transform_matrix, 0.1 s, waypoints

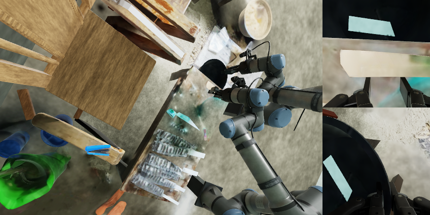R 293 -444 429, 22 26 -94, -62 -70 -35, 12. L 338 -266 491, 0 1 -100, -100 0 0, 44. Camera 967 3 1313, -41 -6 -91, -80 -45 39
right matrix: 0.751 -0.621 0.224 0.293 -0.660 -0.703 0.264 -0.444 -0.006 -0.347 -0.938 0.429; gripper: 0.012
left matrix: -0.005 -1.000 -0.003 0.338 -1.000 0.005 0.009 -0.266 -0.009 0.003 -1.000 0.491; gripper: 0.044

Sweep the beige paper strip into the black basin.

right matrix: 0.751 -0.621 0.223 0.293 -0.660 -0.703 0.264 -0.444 -0.007 -0.345 -0.938 0.429; gripper: 0.000
left matrix: -0.043 -0.999 -0.002 0.340 -0.999 0.042 0.008 -0.281 -0.008 0.002 -1.000 0.491
